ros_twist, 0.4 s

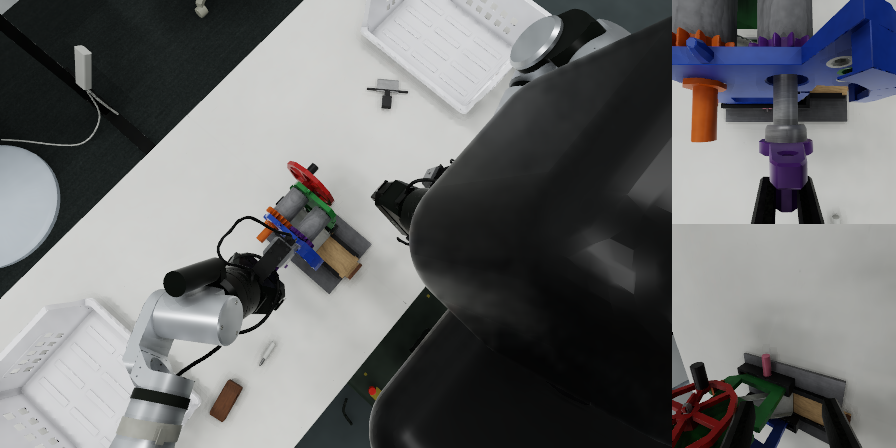R 220 -125 142, 50 2 -87, -87 -2 -50, 53. L 305 139 162, 0 -39 -92, -100 -2 0, 16. Camera 170 86 932, 13 -14 -98, -75 -66 0

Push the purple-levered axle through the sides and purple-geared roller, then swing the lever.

right_twist: {linear: {x: -0.001, y: -0.001, z: -0.001}, angular: {x: 0.00, y: 0.00, z: 0.00}}
right_gripper: {position: 0.052}
left_twist: {linear: {x: -0.001, y: -0.015, z: -0.001}, angular: {x: 0.00, y: 0.00, z: -0.01}}
left_gripper: {position: 0.000}
